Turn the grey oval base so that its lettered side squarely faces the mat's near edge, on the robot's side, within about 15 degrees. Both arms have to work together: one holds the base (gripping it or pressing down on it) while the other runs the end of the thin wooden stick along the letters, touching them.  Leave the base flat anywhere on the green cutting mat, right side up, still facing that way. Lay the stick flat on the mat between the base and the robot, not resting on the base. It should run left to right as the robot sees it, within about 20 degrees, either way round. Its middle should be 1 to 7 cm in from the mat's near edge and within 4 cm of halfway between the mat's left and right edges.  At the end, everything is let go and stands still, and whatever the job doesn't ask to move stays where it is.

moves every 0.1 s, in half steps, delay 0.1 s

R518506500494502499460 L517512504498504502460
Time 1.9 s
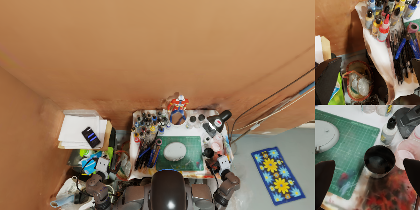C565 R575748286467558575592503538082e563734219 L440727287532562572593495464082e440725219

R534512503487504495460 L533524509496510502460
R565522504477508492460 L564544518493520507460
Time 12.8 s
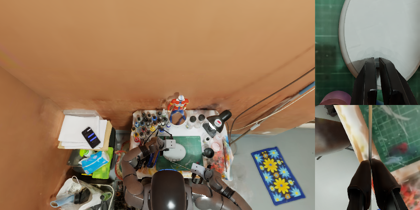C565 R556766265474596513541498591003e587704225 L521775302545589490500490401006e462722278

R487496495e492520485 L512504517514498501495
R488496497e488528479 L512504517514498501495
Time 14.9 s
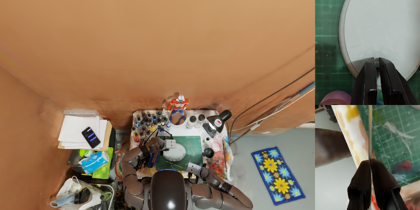C565 R550768267469594512536500593003e588705230 L521775302544589491500490401006e462722278

R557512506497512492498 L512504517514498499495
R559512506497512490498 L512504517512498501495
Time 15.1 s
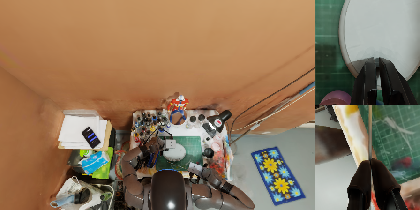C565 R552768266468594512538500593003e588703230 L521775302545589491500490401006e462722278

R559510508499510490498 L512504517512498501495
R561512508499510490498 L512506515512498501495
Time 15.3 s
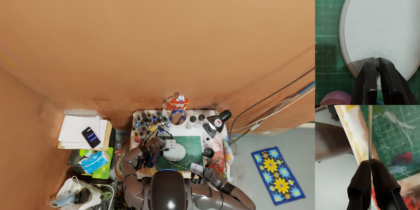C565 R553768266468594512538501593003e588702229 L521775302544589491500490401006e462722278

R563512510499510490498 L512504517514498499495
R565512511501510490498 L512504517514498501495
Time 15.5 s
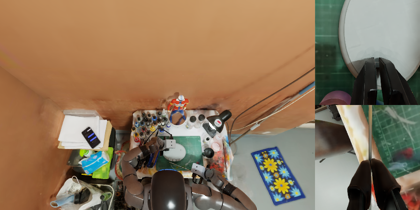C565 R555768266467594512538502593003e588700227 L521775302544589490500490401006e462722278

R567514511501510488498 L512504515514500501495
R567514511501510488498 L512506515514498501495
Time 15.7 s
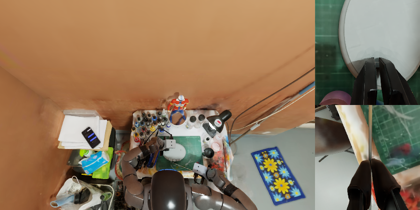C565 R557768266467594512538501593003e588699227 L521775302544589490500490401006e462722278

R567514511499510488498 L512504517514498499495
R567514509499512490498 L512504517514498499495
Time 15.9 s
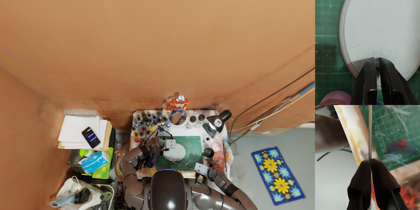C565 R560768267468594512537500593003e588698226 L521775302544589491500490401006e462722278

R569512509499512490498 L512504517512498499495
R567512507499512490498 L512506515512500501495
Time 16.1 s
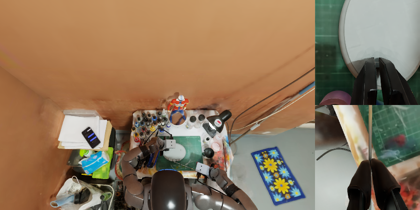C565 R561768267467594513537500593003e588698226 L521775302544589491500490401006e462722278

R563512510497512488498 L510506515512498501495
R557512508497512488498 L512504515512498501495
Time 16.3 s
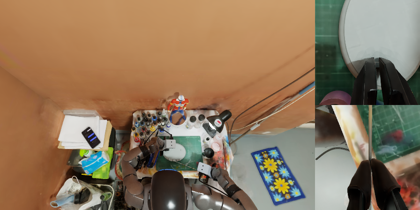C565 R564768268467594513537500593003e588698225 L521775302544589491500490401006e462722278

R555512505497512488498 L512504517512498499495
R549512503497512490498 L512504517512498501495
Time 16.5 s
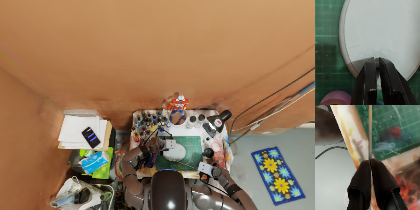C565 R565768268468594512537500593003e588698225 L521775302544589491500490401006e462722278

R547512503499512490498 L512504517512498501495
R546512501497512490498 L512506515512498501495
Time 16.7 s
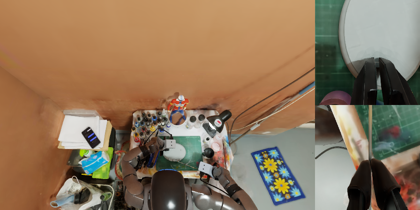C565 R565768268467594513537500593003e588698225 L521775302545589491500490401006e462722278

R544512502497512490498 L512504517514498501495
R546512501497514488498 L512504517514498499495
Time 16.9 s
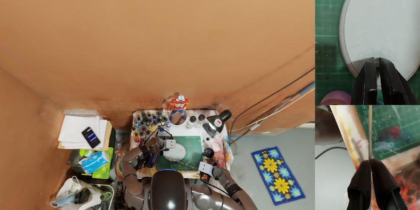C565 R565768268467594512537501593003e588698225 L521775302544589491500490401006e462722278

R544512502499512488498 L512504517514498499495
R544512502497512488498 L512504517514498499495
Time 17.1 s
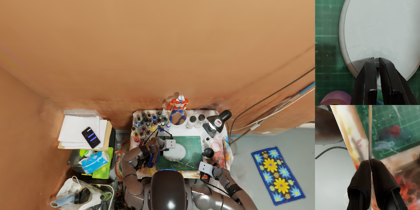C565 R565768268467594512537501593003e588698225 L521775302544589491500490401006e462722278

R543510504499512490498 L512504515512498501495
R542510502497512490498 L512506515512500501495
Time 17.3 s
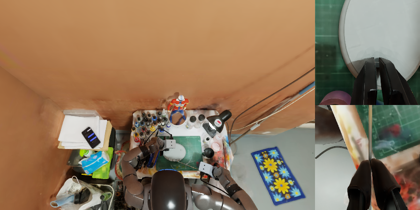C565 R565768268468594513537500593003e588698225 L521775302545589491500490401006e462722278

R542510502497512490498 L510506515512498501495
R542510502497512490498 L512504517512498499495
R542512502499512490498 L512504517512498499495
R542512502499512490498 L512504517512498501495
R542512502497512490498 L512504515512498501495
R544512502497512490498 L510506515512498501495
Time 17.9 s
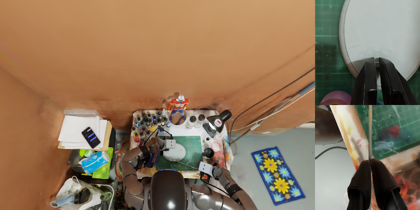C565 R565768268467594513537500593003e588698225 L521775302545589491500490401006e462722278

R500500500500500500498 L512504517514498501495
L512504517512498501495
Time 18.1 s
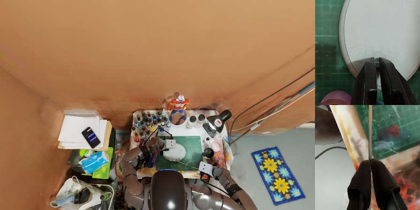C565 R564768268466593513536500593003e588698225 L521775302545589491500490401006e462722278

R510502501 L512504517512498501495
R534512501497510492498 L512504517512498499495
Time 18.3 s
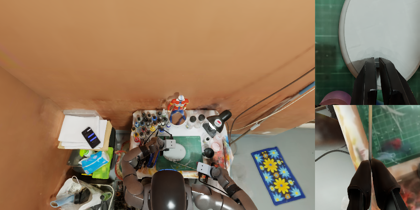C565 R560766268463592513532500595003e588698225 L521775302544589491500490401006e462722278

R538512502497512490498 L512504517514498499495
R538512502497512490498 L512504517514498499495
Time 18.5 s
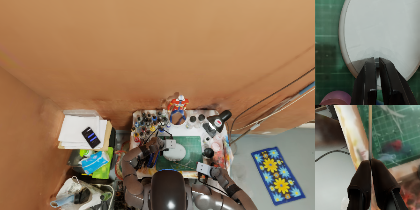C565 R560766268463592513532500595003e588698225 L521775302544589491500490401006e462722278

R538512502497512490498 L512504515514498501495
R541514504497512490498 L510506515512498501495
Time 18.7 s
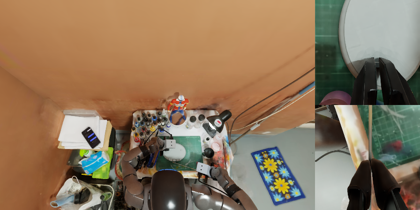C565 R560766268463592512532500595003e588698225 L521775302545589491500490401006e462722278

R541514504497512490498 L510506515512498501495
R536512502497510492498 L512504517512498499495
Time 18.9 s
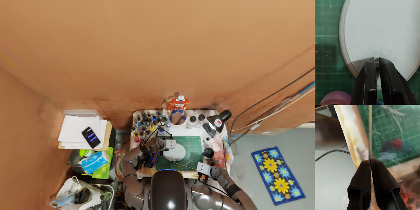C565 R561767268464592513533500594003e588698225 L521775302544589491500490401006e462722278

R532510501497508492498 L512504517512498499495
R530510501497508492498 L512504515512498501495
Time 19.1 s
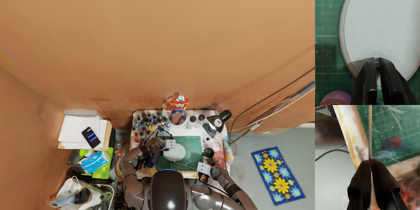C565 R561767268464592513533500594003e588698225 L521775302544589491500490401006e462722278

R530510501497508492498 L512506515512500501495
R528510501497508492498 L512506515512500501495
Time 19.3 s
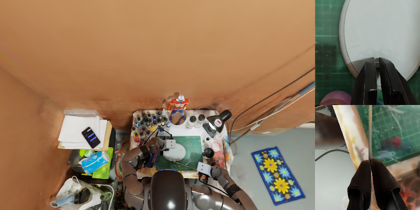C565 R562767268464593512534500594003e588698225 L521775302544589491500490401006e462722278

R528510501497508494498 L512504517512498499495
R528510501497508494498 L512504517512498499495
R528508501497508494498 L512504517514498499495
R530510501497510492498 L512504517512498501495
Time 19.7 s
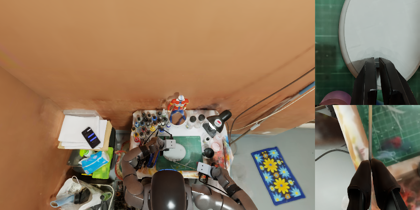C565 R561767268464592513533500594003e588698225 L521775302545589491500490401006e462722278

R530510501497508492498 L512504517512498501495
R524514500497510492498 L510506515512498501495
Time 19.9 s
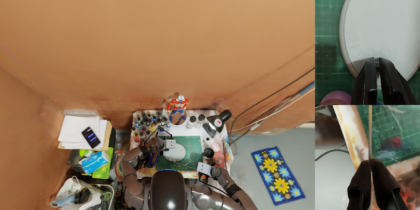C565 R562767268464593512534500594003e588698225 L521775302544589491500490401006e462722278

R516516496497512492498 L512504517512498501495
R503522494497514492498 L512504517514498499495
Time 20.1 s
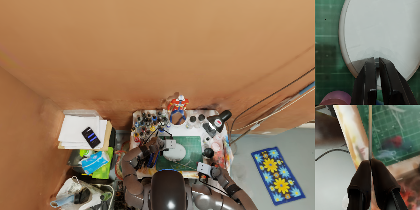C565 R561767268465593513534500594003e588698226 L521775302544589491500490401006e462722278

R495528490497516490498 L512504517512498501495
R495530488497516490498 L512504517514498499495
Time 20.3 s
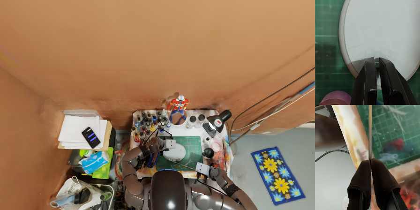C565 R558768268466593514536499593003e588700226 L521775302544589491500490401006e462722278

R498530484495516490498 L510506515512498501495
R507526485493514493498 L512504517512498501495
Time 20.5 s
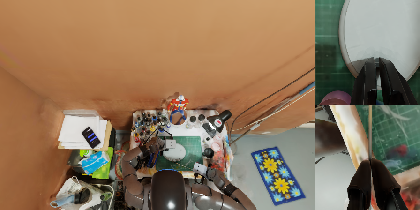C565 R556770267467593515539499592003e588701227 L521775302545589491500490401006e462722278

R511524489495510492498 L512504515512498501495
R517520492495508492498 L512504517512498499495
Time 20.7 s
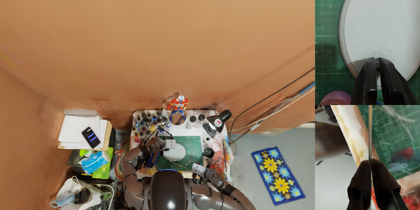C565 R555771266467593515540500592003e588703227 L521775302544589491500490401006e462722278

R522516496495508492498 L512504517514498499495
R524514498495506492498 L512504517514498499495
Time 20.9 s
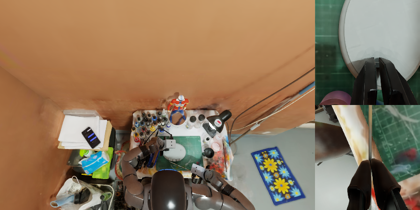C565 R554771266467593515540500592003e588703227 L521775302544589491500490401006e462722278

R522512498497506494498 L512504517512498501495
R522512498497506494498 L512504515512498501495
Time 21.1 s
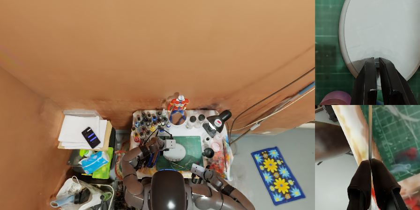C565 R554771266468594514540500591003e588703227 L521775302545589491500490401006e462722278

R522512500497506494498 L510506515512498501495
R524512502497506494498 L512504517512498499495
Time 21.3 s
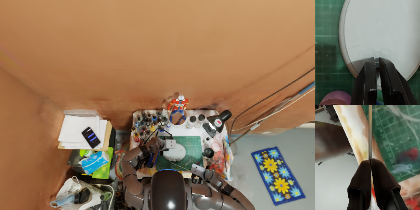C565 R554771265467593514540500591003e588703227 L521775302545589491500490401006e462722278

R524512500497506494498 L512504517512498501495
R524512500497506494498 L512504517512498501495
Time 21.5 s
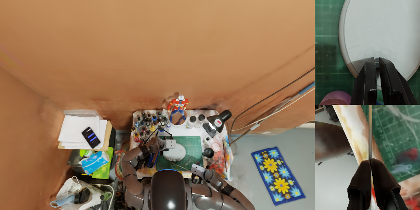C565 R554771266467593514540500592003e588703227 L521775302545589491500490401006e462722278

R526512501497508492498 L512504515512498501495
R526512501497508492498 L512504517514498499495
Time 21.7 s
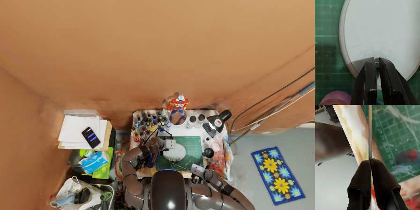C565 R554771266467593515540500592003e588703227 L521775302545589491500490401006e462722278

R526512501497508492498 L512504517514498499495
R524512500497506494498 L512504517514498499495
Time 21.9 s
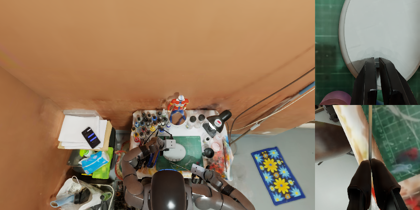C565 R554771265468593514540500591003e588703227 L521775302545589491500490401006e462722278

R522512500497506494498 L512504515512498501495
R525512506497506494498 L512504515512498501495
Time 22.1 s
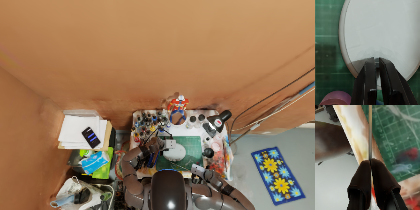C565 R554771266467593514540500592003e588703227 L521775302545589491500490401006e462722278

R529514507497506492498 L510506515512498501495
R535516511497508492498 L512504517512498499495
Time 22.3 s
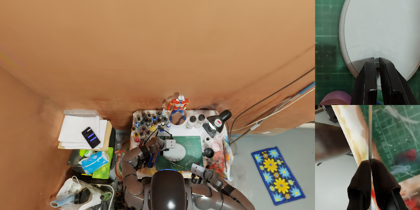C565 R554771266467593515540499592003e588703227 L521775302545589491500490401006e462722278

R540518514495508492498 L512504517512498501495
R542518518495506494498 L512504517512498501495
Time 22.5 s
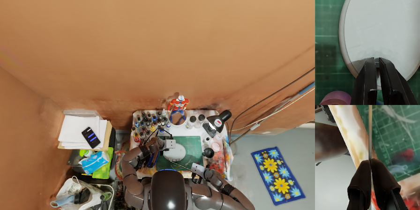C565 R555771268467593515540499592003e588704228 L521775302545589491500490401006e462722278

R544518520495506492498 L512504515512498501495
R543520510495506492498 L512504517514498501495
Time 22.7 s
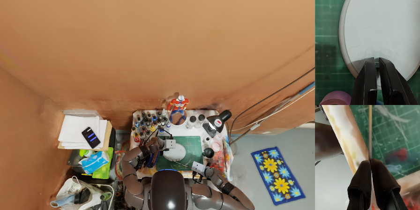C565 R556772270467593515539499592003e588704229 L521775302545589491500490401006e462722278

R547518505495508492498 L512504517514498499495
R548518499495508492498 L512504517512498499495
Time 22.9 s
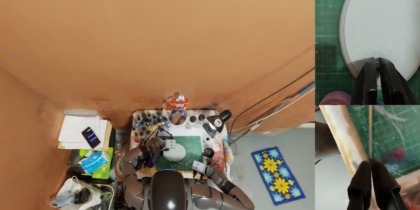C565 R557772270466593515539499592003e588704229 L521775302545589491500490401006e462722278

R552516499495508492498 L512504517512498499495
R552512499497508490498 L510504517512498501495
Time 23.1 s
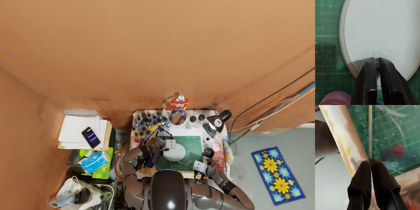C565 R559773270466593515539500592003e588704229 L521775302545589491500490401006e462722278

R552510497497508490498 L512504515512498501495
R552510499497508492498 L510504515512498501495
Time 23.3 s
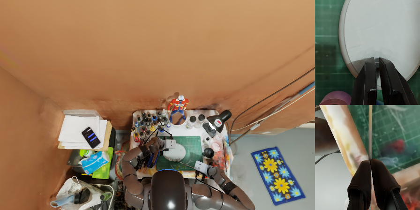C565 R561773269467593514539500592003e588703228 L521775302545589491500490401006e462722278

R552510501499508492498 L512504517514498501495
R552508501499508492498 L512504517514498499495
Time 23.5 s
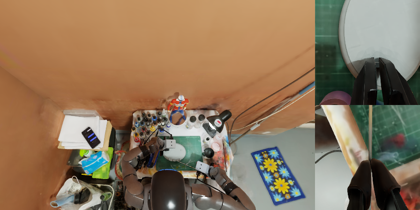C565 R562773269466593514540500592003e588702228 L521775302545589491500490401006e462722278

R550508501499508492498 L512504517514498499495
R551506503499506492498 L512504517512498499495
